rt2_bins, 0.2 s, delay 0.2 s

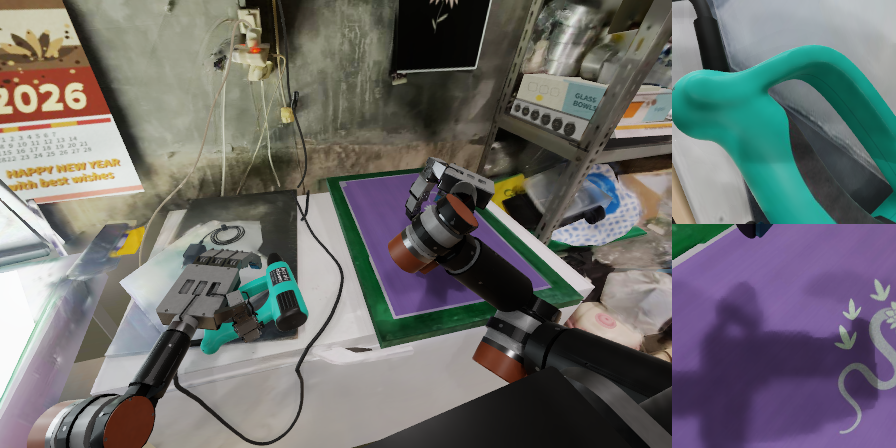R 607 -437 161, 11 29 -95, -15 95 28, 118, tips -101 -40 148, -148 -180 139, -119 -197 136, -91 -216 134. L 551 36 35, 7 -3 -100, 99 11 6, 145, tips -105 36 147, -157 205 127, -128 223 125, -95 235 127. Base. Head -20 38. Camera 122 -20 576, 75 -27 -61, -33 -94 1

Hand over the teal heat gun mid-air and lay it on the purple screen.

0 128 130 128 128 126 128 40 128 128 128 128 128 128 128 128 128 128 128 128 128 127 126 127 129 128 1 128 128 128 128 128 128 128 128 128 128 128 128 128 128 128 128 128
